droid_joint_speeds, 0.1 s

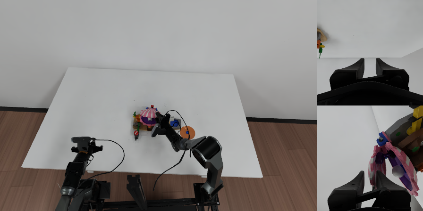R joints 39 105 -38 8 -58 -63, 385 -32 170, 85 51 -11, -33 35 -88, 19. L joints -2 34 -15 6 21 -6, 216 314 175, 80 7 -59, -7 100 2, 20. Camera -156 -22 1053, 57 -2 -82, 1 -100 3

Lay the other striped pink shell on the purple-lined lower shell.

[0.07, 0.11, 0.07, 0.06, -0.19, 0.00, 0.80, 0.00, 0.00, 0.00, 0.00, 0.00, 0.00, 0.79]
